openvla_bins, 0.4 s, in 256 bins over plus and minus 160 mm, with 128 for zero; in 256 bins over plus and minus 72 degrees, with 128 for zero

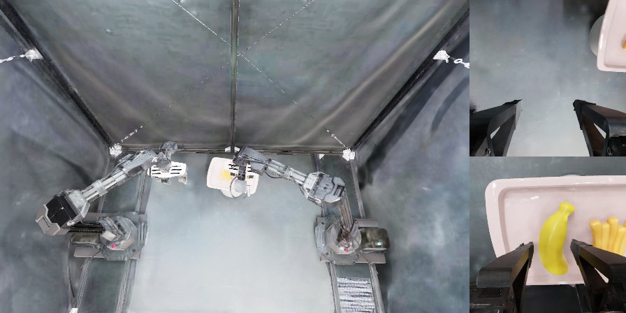R 33 84 1205, -1 45 89, -99 -15 6, 41. L -235 103 1118, 20 46 86, 98 -4 -21, 62. Camera 1250, 2 -45 -89

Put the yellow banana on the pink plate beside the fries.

134 117 102 129 127 128 191 128 128 128 128 128 128 254
